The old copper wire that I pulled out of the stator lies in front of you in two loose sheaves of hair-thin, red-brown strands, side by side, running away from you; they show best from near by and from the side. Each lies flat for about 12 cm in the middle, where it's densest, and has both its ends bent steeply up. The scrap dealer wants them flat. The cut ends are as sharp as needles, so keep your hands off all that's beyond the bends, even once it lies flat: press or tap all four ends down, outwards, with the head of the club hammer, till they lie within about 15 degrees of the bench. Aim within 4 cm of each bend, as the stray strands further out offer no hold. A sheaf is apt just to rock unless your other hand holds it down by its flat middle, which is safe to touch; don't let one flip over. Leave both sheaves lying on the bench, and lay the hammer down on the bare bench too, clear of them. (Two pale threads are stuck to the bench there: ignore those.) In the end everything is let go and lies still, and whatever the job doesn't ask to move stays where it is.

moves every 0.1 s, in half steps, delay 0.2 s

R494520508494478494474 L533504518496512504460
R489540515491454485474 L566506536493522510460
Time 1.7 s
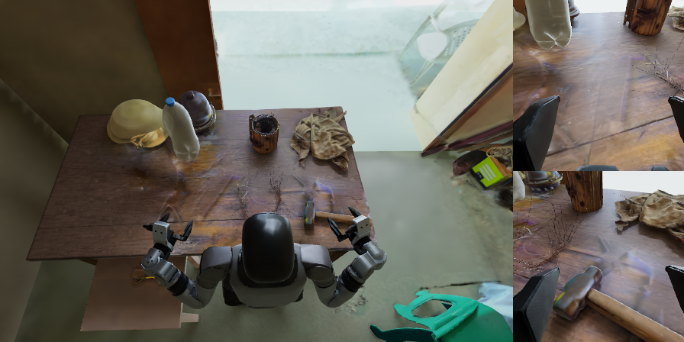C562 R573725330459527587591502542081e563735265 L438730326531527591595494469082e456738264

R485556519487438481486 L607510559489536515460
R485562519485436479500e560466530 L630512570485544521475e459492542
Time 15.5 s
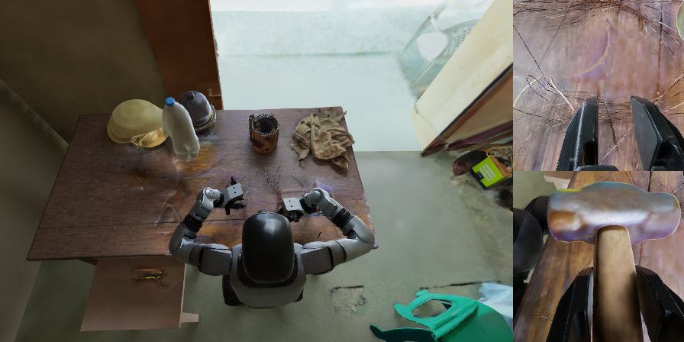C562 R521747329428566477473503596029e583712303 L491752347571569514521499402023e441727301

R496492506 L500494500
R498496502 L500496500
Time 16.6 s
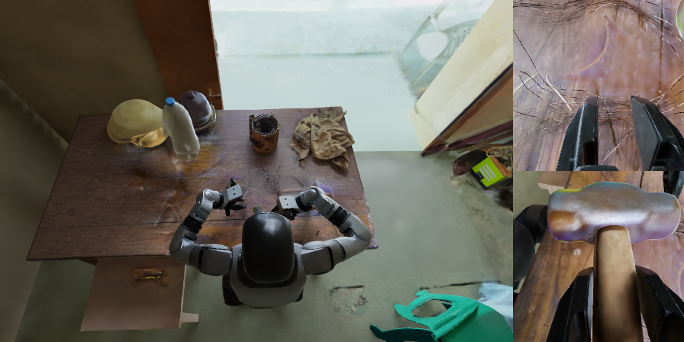C562 R517745331426564480473500596029e581713306 L492754347573567514520498402023e441728300

R459528485 L500542500
R479542483 L500528498
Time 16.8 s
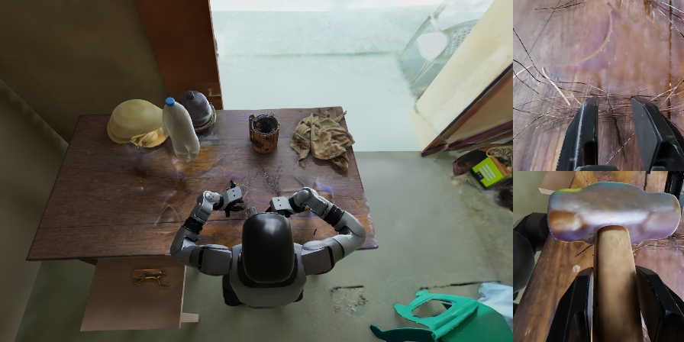C562 R510745329426564478472501596029e578715309 L491760347573567514521498402023e442730299

R495548482 L500516498
R505552480 L498516496
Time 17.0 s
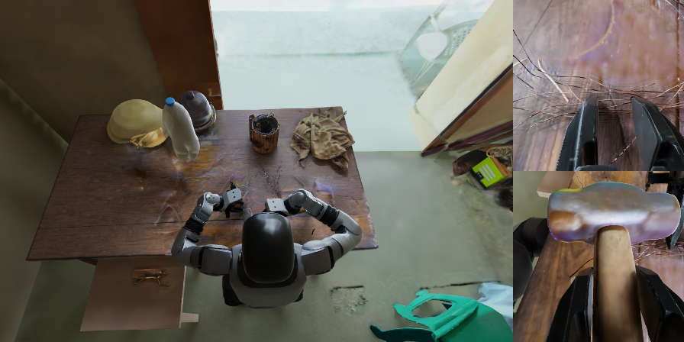C562 R506747328426564478473502596029e576717310 L491762347573567515520499402023e442730299

R503552480 L498516496
R503550484 L498516496
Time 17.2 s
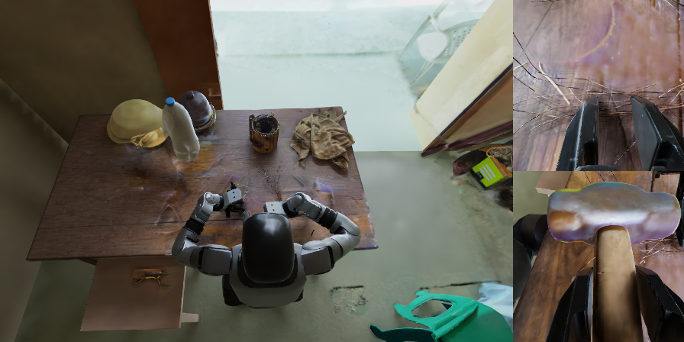C562 R506751326427564478474503596029e576719309 L491762348573567515520500402023e443730299

R503548490 L498514496
R502530494 L498514496
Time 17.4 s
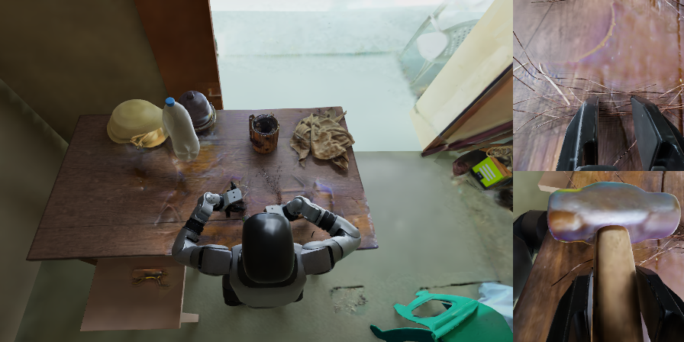C562 R506755325427564477473503596029e576720307 L491762348573566515519500402023e443730299

R500516494 L498514496
R500482494 L498514496
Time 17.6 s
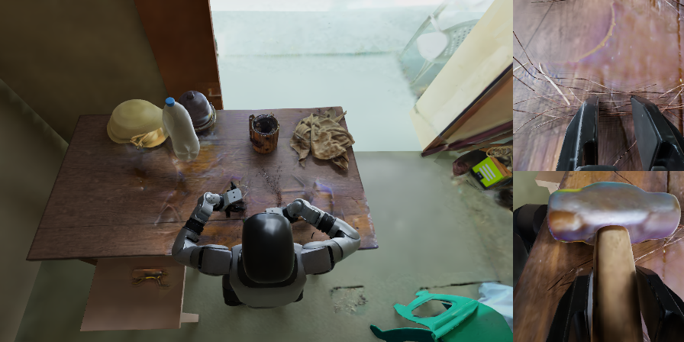C562 R507758324427565478473503596029e576722306 L491762348573566515519500402023e443730299

R500456492 L498516496
R525434510500504500490e520476495 L498514496
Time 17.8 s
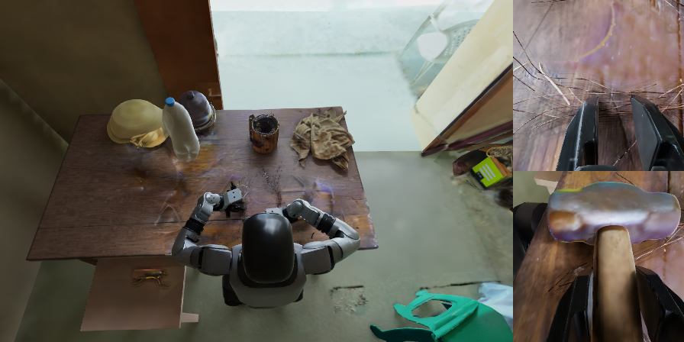C562 R507759325427565478473502596029e576722306 L491762348573566515519500402023e443730299

R545424525502508504490e527468486 L498514496
R570444568502520502490 L498514496
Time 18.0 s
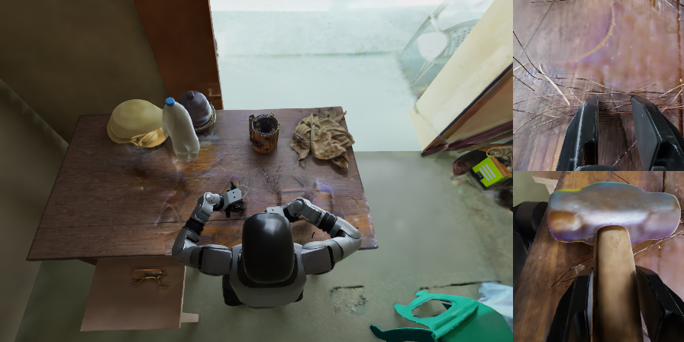C562 R508757325428566480475502597029e577720306 L491762348573566515519500402023e443730299

R576462601502530500490 L498516496
R544478635502536502490 L498514496
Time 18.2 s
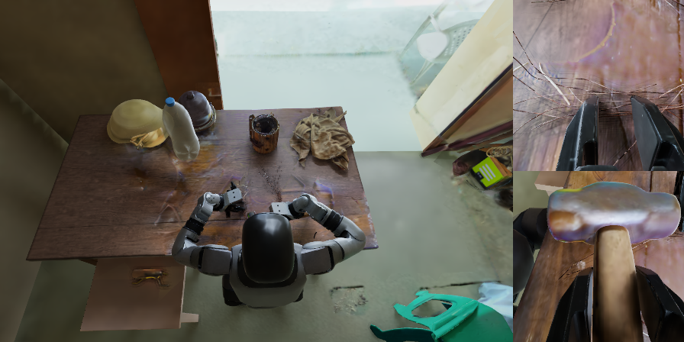C562 R511750327427565481476502597029e579718305 L491762348573566515519500402023e443730299

R517486651502540500490 L498514496
R479494651500540500490 L498514496
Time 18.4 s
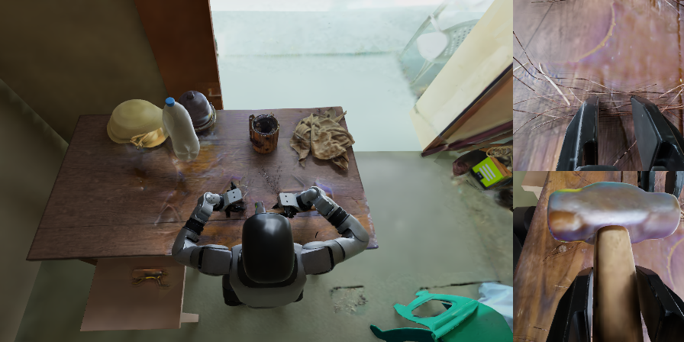C562 R517747335425565486484502599029e581715305 L491762348573566515520500402023e443730299

R463504642498542494490 L498514496
R436510596497538492490 L498514496
